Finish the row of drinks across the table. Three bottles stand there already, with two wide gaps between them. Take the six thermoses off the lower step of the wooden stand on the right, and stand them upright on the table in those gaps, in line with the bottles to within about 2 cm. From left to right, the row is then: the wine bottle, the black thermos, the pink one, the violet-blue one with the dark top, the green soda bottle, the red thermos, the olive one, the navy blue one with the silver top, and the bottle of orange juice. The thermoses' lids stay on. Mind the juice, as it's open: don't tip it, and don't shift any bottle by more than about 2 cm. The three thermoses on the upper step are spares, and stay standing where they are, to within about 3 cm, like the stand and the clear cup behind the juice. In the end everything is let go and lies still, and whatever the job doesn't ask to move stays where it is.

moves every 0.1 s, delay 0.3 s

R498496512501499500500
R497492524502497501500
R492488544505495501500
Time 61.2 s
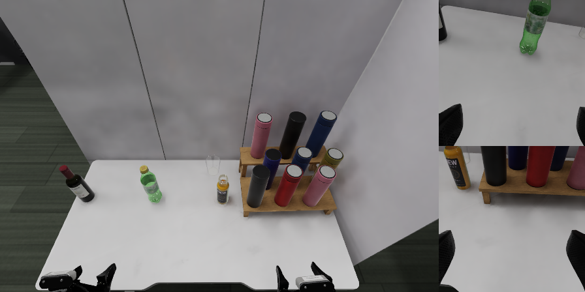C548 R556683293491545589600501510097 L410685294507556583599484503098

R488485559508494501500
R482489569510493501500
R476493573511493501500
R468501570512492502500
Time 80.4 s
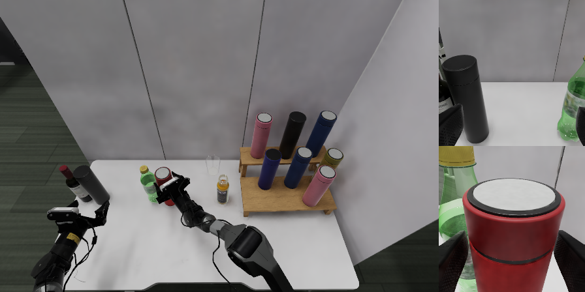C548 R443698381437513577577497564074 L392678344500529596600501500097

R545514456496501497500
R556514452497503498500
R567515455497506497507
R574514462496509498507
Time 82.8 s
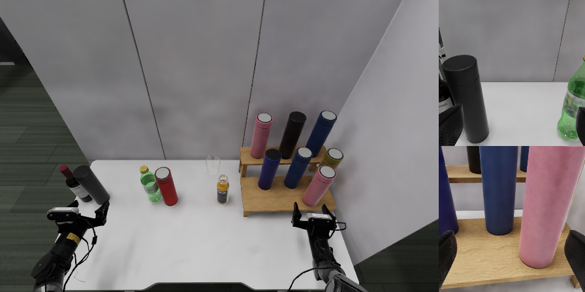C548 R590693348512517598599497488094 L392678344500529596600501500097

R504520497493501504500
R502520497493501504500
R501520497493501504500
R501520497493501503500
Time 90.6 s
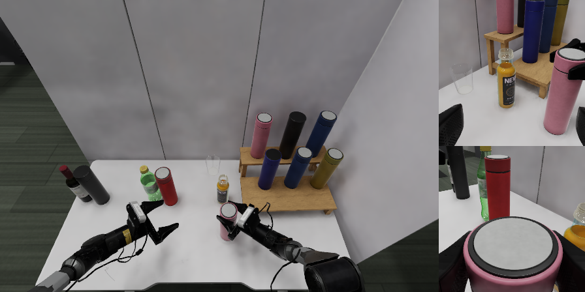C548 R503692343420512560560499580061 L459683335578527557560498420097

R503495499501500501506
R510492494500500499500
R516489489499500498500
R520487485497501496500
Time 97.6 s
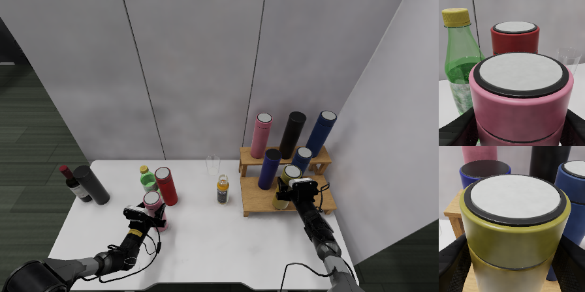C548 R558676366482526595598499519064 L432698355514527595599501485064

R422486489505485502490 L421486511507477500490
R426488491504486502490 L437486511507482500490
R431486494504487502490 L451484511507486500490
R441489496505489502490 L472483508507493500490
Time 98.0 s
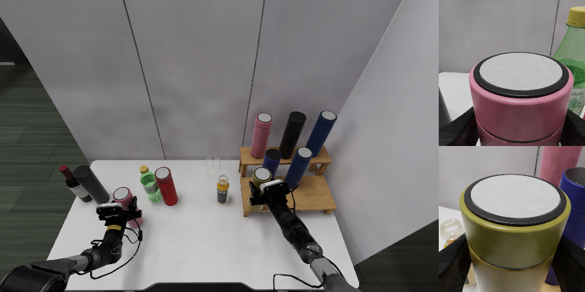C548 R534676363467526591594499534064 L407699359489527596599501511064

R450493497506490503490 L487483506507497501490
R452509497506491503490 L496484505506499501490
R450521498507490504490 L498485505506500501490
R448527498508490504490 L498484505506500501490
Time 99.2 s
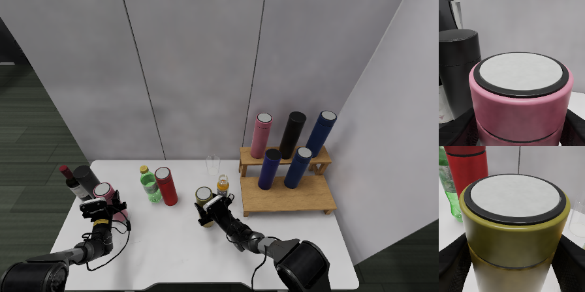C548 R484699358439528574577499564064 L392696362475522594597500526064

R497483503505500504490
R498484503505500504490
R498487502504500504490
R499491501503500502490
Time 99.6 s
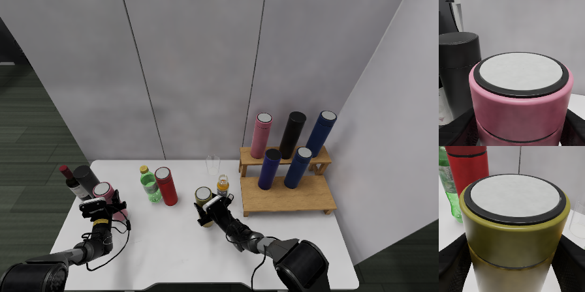C548 R484699358439527574577499564064 L391695362474522594596500526064

R500494501
R500497500
R500498500
hold
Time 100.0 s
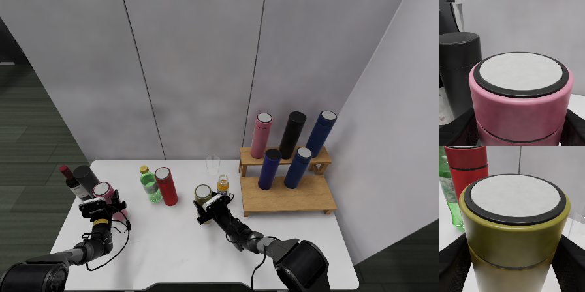C548 R483696359438523575577499564064 L391695362474522594596500527064

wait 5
R493500508 L496501511
R485499517 L493502522
R476501527 L489506535
R472506532499500499490 L488511543499501500490
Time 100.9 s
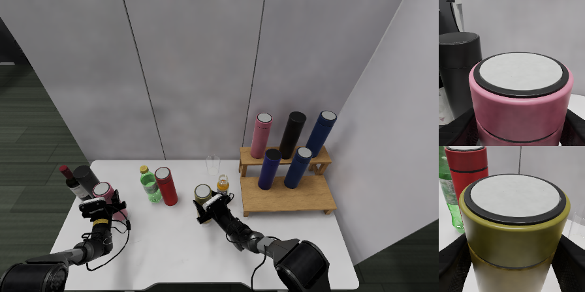C548 R483695359438522575577498564064 L391695363474521594596499527064

R470512535 L489513543
R470514535 L490513539
R473515532498500498490 L493512530
R476515528498500498490 L495510522
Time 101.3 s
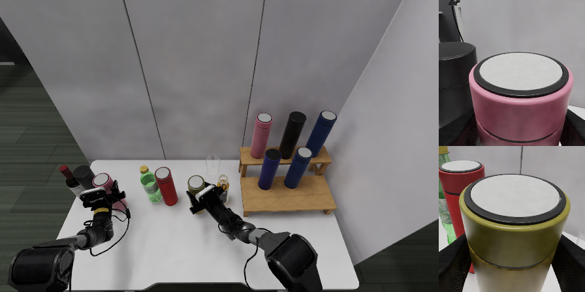C548 R474693371438519576577498564064 L387695376473519594596498528064

R482513520498500498490 L498511512
R486512515498500498490 L499513506
R492513508498500498490 L500515502
R496514503 L500514501
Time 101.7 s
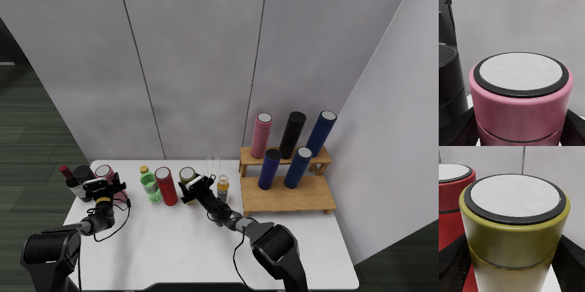C548 R466695380438519576577498564064 L385697384473519594596498528064

R499515501 L500508501500501501514
R500515500 L500506500499501500511
R500510500499500499514 L500507499498501500506
R500506500499500500514 L501512497496501499500
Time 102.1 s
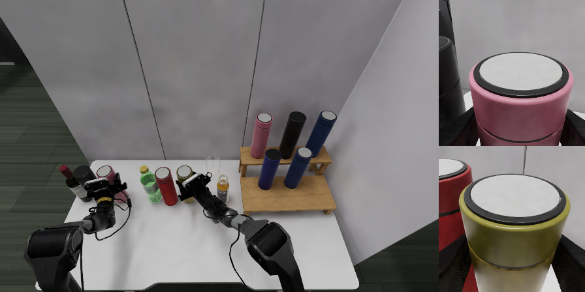C548 R464699383438521576577497564064 L385699385473519594596498528067

R500506500499500499509 L504513489495501500500
R501513498497500498500 L506514481495501500500
R508518490495500497500 L509515469495501500500
R514519483495500496500 L511517461494501499500
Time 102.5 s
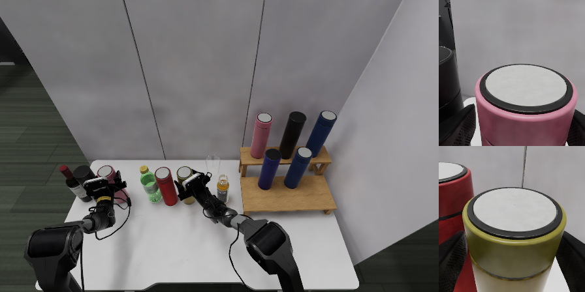C548 R463696384438517576577497563076 L384697386473516595596498528074

R525520471495500496500 L513513460493503499500
R533522463495500496500 L512508462493504499500
R546522454494502496505 L511498458491509499509
R556522450494504496505 L512492452489513499509
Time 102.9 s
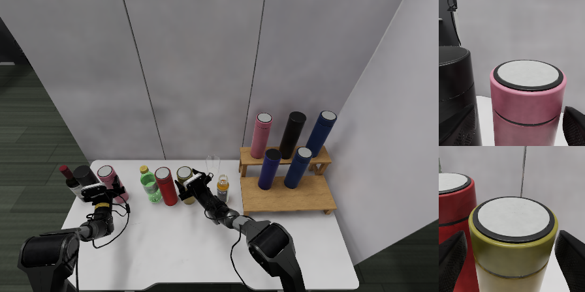C548 R466694380438516577577497563076 L386695376473515595596498527074

R568522455494510496508 L511493451487514499510
R575523461494514497506 L512498453486513499506
R582523472494519497507 L510505460486511499507
R587522480494522497505 L508509465486509499500
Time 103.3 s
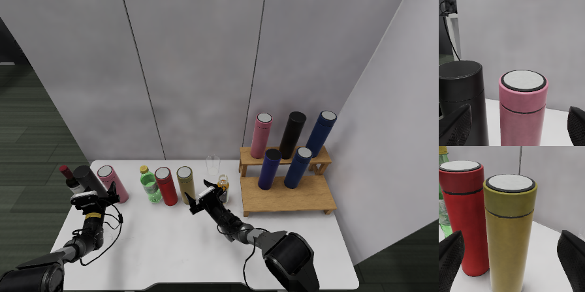C548 R481693363440516578579497561084 L388684363483515597599498517085

R589522492494523497505 L505512469487507500505
R589522500493524497500 L503512471487506500500
R587522511492523497500 L502512473488505499500
R585522517492523497500 L501511475489504499500
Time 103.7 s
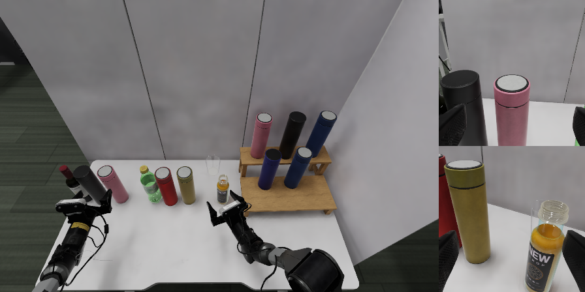C548 R504693356456515588589499545091 L391677353494519598600500506092

R580523522492521498500 L499511484492502499500
R574525523491519498500 L498511492494500499500
R557524519491515498500 L496513496495498499500
R542525515491511499500 L495512498495497499500
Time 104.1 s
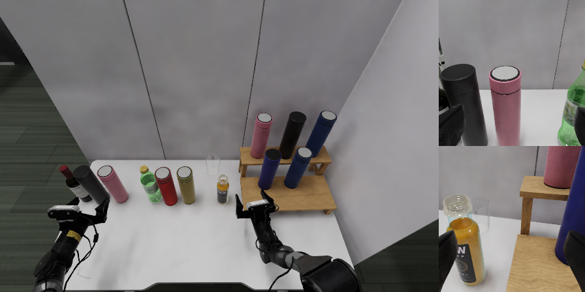C548 R533692361482515597598500518093 L392676345501525597600501498094

R523527507490505499500 L494513498495497499500
R511528501490502499500 L493513498495497499500
R503527498490500499500 L494512498496497500500
R501527496490499500500 L495511499497498500500
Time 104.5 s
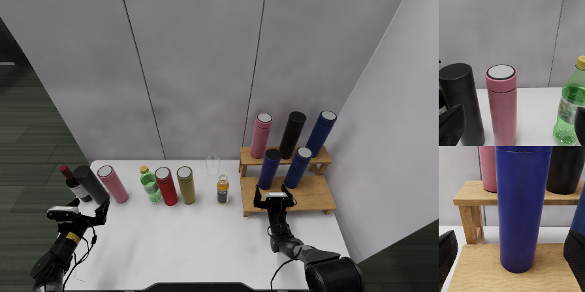C548 R553691368501514599600500499093 L393675344503526597600500497094

R501527496490499499500 L496509499497499500500
R501527496490499499500 L499506499
R500522496492499500500 L500504499
R501515496495500500500 L500503499
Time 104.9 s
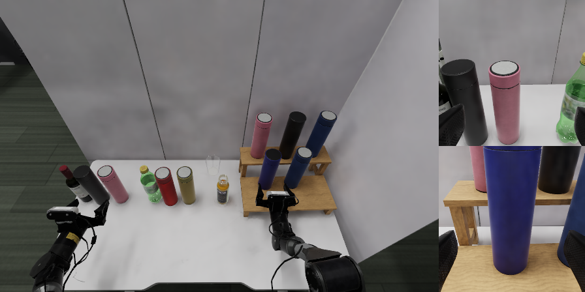C548 R553693368501516599600499499093 L392677344501528596600501498094

R501509497
R501505498
R500502499
hold
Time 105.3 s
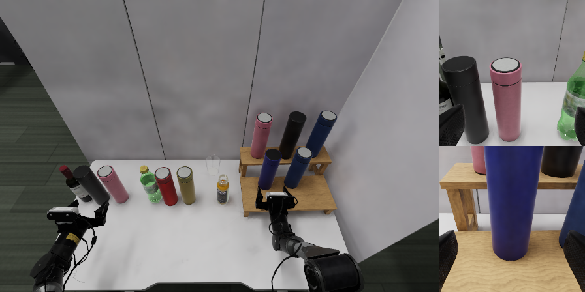C548 R553698368500522598600499500093 L392678343501529596600501499094

hold
hold
R501499510
R501498520
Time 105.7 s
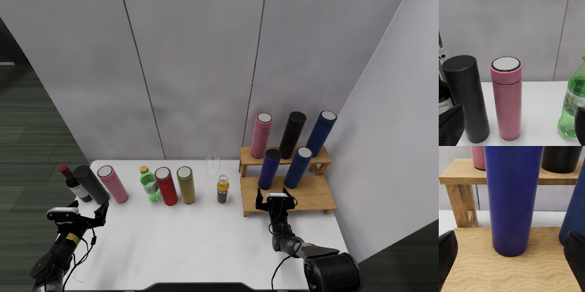C548 R553698368500523597600498500093 L391678343501529596600502499094

R501495537
R500492548
R499492551501500500491
R498494550501500500491
R499495540501499500495
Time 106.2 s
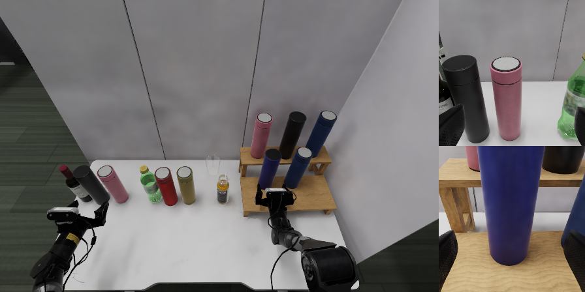C548 R554699377501524597600499499093 L392678343501529596600501499094

R500496531
R500496518501499499467
R499495510501500499467
R499494506501500499482
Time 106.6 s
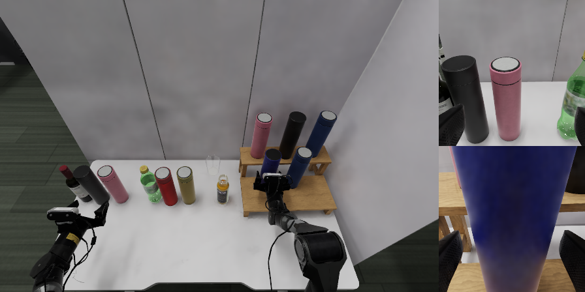C548 R554699390501524597600500499084 L392678343501529596600501499094

R500494505501500499489
R500494506501500499489
R499494506502500499489
R499481504
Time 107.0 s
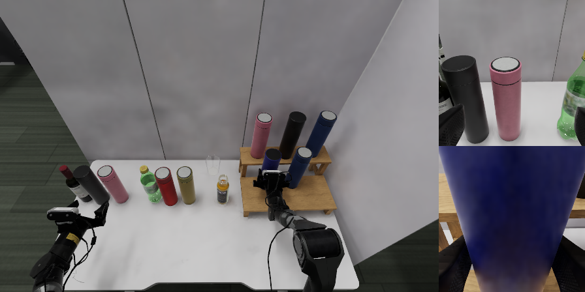C548 R554700392501525597600500499063 L392678343501529596600501499094

R500469503
R495465497502497500490 L512500499501504500500
R490462493504495500490 L525501498501509499500
R476463481507489500490 L544501497501517499500
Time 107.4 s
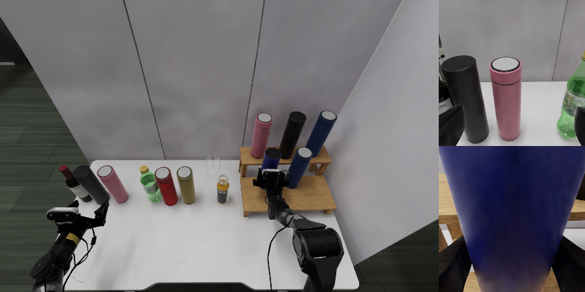C548 R554699393501527596600499499063 L392678343501529596600501499094

R464469470507484500490 L560500496502524500500
R448475457507477501490 L572499494503528500500
R437476450507472501490 L576498492503530500500
R431474447509470502490 L577498491504530500500
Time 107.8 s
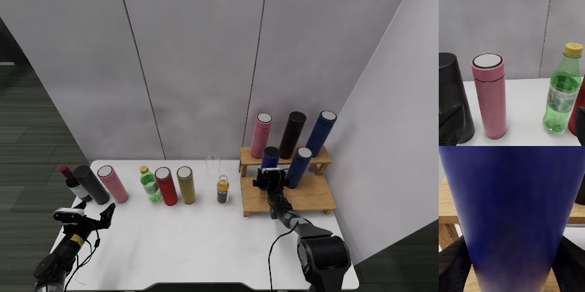C548 R549695387493530595600500508063 L402679343516529594599499484094

R429472447510469503490 L576497491504530500500
R427472448510468504490 L575498492504529499500
R426473449509467505490 L574499493503529498500
R424481450508466505490 L574496494504529498500
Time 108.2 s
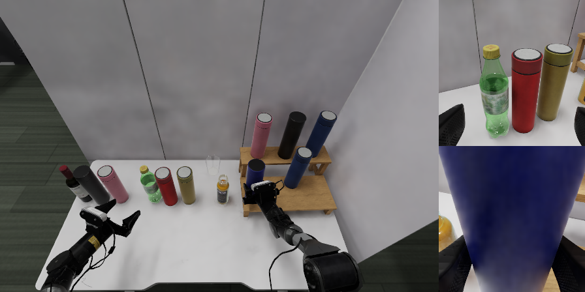C548 R529696370465531588593499537063 L428680339548527584587499451094

R424488450507466505490 L574494495504529498500
R426494453506467505490 L570493495504527498500
R428500456505468506490 L567492495504526497500
R441496465504474506490 L553493496504521497500
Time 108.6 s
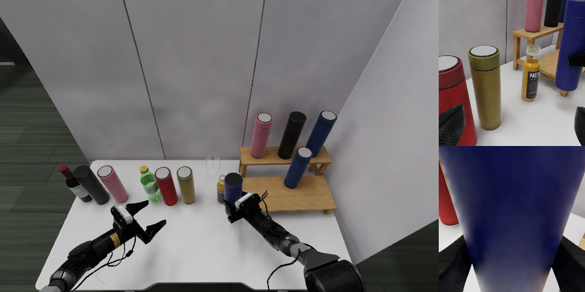C548 R508695356439529573577499564063 L450682336571527565568497427094

R453488474505479506490 L542493497504516497500
R471480486505487507490 L525493499503509498500
R482477494505493507490 L513493500503504498500
R489478498504496507490 L506492501503501499500
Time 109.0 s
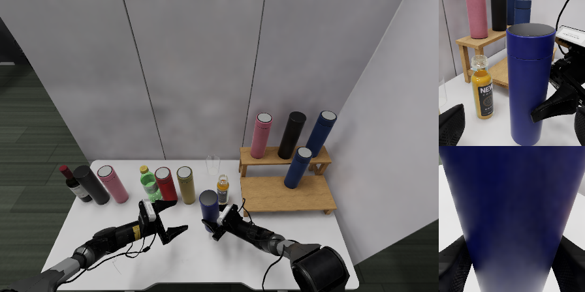C548 R486701342417530548550500587063 L471683333588524541543497410094

R492479500504498507490 L504492501503501499500
R492479500504498507490 L503493501
R492479500505498506490 L503493502
R494482500504498505490 L502494501
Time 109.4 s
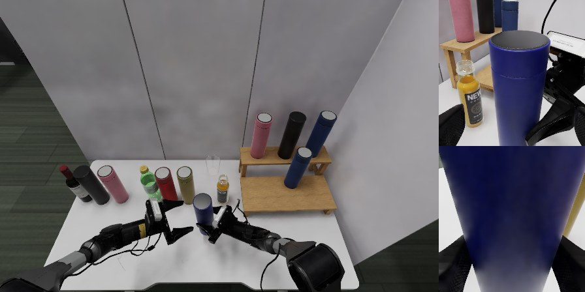C548 R484701341415529544546500589063 L474683333589524539540497409094

R497487501503499504490 L501495501
R499492501 L501497500
R500495501
R501497501
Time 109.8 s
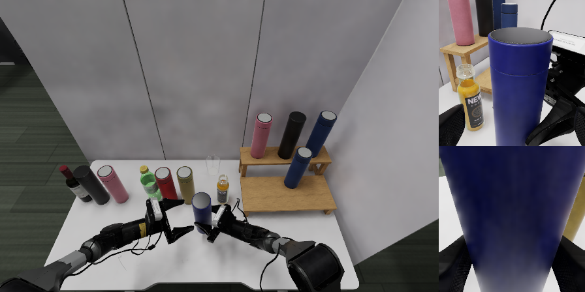C548 R482697341413524543545499590063 L475681333589523539540498408094

hold
hold
hold
hold
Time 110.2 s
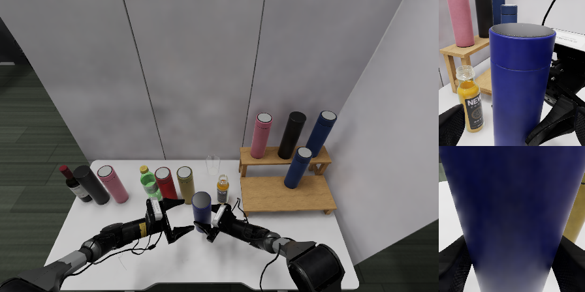C548 R482696341413522543544499590063 L475681333589522539540498408094

L508497504501500500500
L517494507503500501500
L526495513503500502490
L531501518501498503490
L527505517499498502494
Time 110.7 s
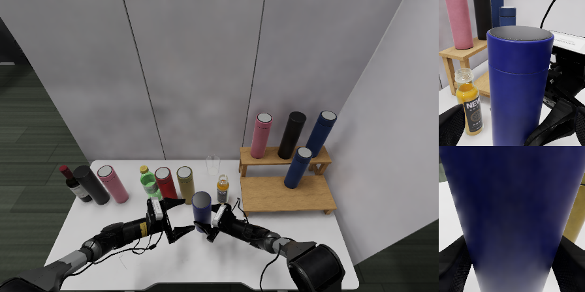C548 R482696341413522543544499590063 L478679333590520538538500408094

L520507515499498502500
L511507510498498502467
L505507506499498502467
L501507504499498502482
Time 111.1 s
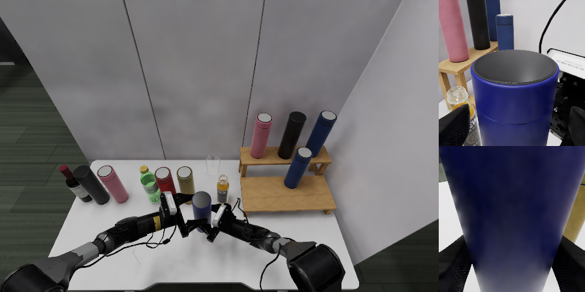C548 R482696341413522543544499590063 L487677338590520538538502408084

L501508502498499502489
R500504500499500499535 L501505502498499502489
R500506500499500499535 L501502502498499502489
R500510500499500499524 L500497502
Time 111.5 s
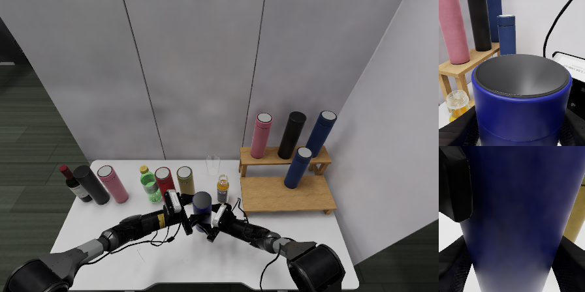C548 R482696341413522544544499590063 L489677339590520539539503408063

R501518498498500497505 L501488501
R515520492497501497500 L492488502501497498490
R528520486497501496500 L482491504501493498490
R543518489496505495500 L462497509502485498490
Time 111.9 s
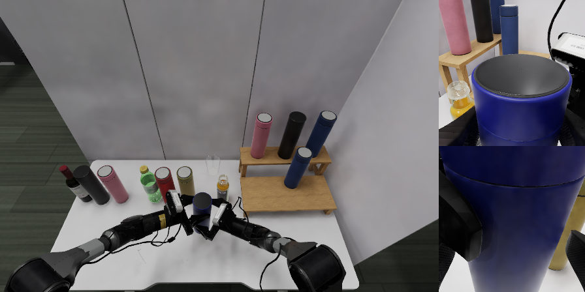C548 R481692342412517544545498589096 L488680340588525540540501409063

R551514495497509495500 L445503514501478498490
R562510507496517495500 L431507519501472498490
R570508516495523496500 L425508520502469498490
R577507522495528496500 L422508520502469498490
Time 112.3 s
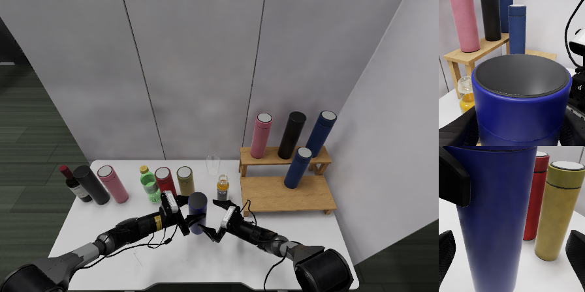C548 R492692340415517549550498587096 L480681341583524550551501414063

R580509525493531496500 L421507520503469498490
R582510526492532497500 L422506519503469498490
R583510527491532498500 L423504518504469497490
R583511526491532498500 L423503518505469497490
